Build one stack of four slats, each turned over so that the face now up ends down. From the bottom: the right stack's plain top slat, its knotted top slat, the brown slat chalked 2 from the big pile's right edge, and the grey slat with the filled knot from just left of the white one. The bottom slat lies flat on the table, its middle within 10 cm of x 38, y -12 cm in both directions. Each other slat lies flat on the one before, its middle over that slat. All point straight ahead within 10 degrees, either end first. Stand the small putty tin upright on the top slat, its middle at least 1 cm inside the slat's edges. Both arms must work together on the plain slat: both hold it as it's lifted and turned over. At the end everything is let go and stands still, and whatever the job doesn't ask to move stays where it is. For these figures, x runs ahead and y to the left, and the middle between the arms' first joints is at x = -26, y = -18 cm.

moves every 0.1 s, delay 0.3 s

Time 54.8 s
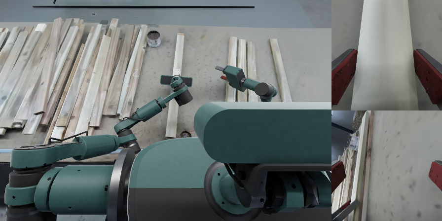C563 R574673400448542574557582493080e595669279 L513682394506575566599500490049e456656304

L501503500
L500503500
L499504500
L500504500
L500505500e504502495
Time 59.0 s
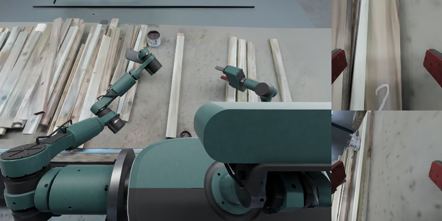C563 R574673400448542574557582493080e595669279 L458676423477576560593536490072e435642321

L496506502
L498503501
L499503501
L498504502
L498504501
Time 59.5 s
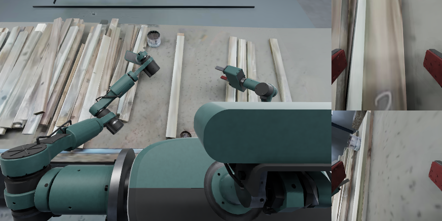C563 R574673400448542574557582493080e595669279 L456679424478576561593536489072e433643320

L498504501
L498504502
L498504501
L499503501
L499503501
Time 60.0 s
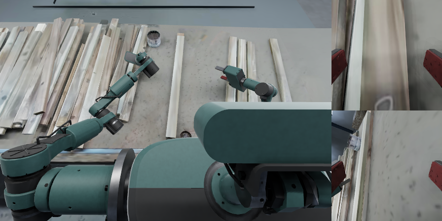C563 R574673400448542574557582493080e595669279 L456681425478576561593536489072e433644320

L499502501
L499502501
L499503501
L498504501
L498504501
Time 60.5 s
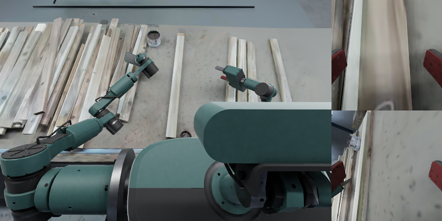C563 R574673400448542574557582493080e595669279 L455683425478576561593536489072e433644320

L499503502
L499502501
hold
hold
hold
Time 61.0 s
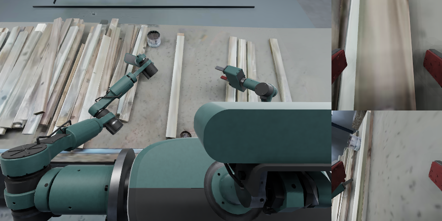C563 R574673400448542574557582493080e595669279 L454685426478576561593536489072e432644320

hold
L500500500500500500460
L500500500500500500460
L500500500500500500460
L500500500500500500460
L500500500500500500460
